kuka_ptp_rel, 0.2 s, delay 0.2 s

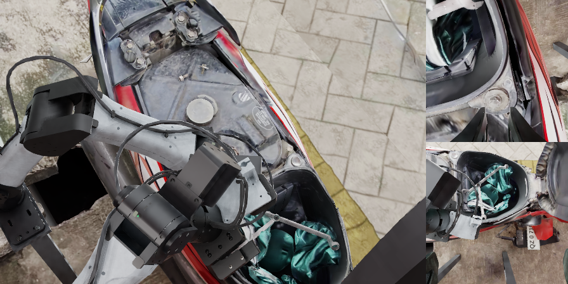R joints 15 77 99 -84 8 14, 275 -161 522, 49 -2 -87, -3 -100 1, 98. L joints -36 121 85 -52 0 70, 322 -23 214, 2 -2 -100, -96 27 -3, 19. Camera 81 -414 1444, 24 37 -90, 84 -54 0

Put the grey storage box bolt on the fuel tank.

R: GRIP(98.2)
L: PTP_REL {A1 0.01, A2 0.84, A3 0.24, A4 -0.10, A5 0.05, A6 -0.11}
L: GRIP(18.1)
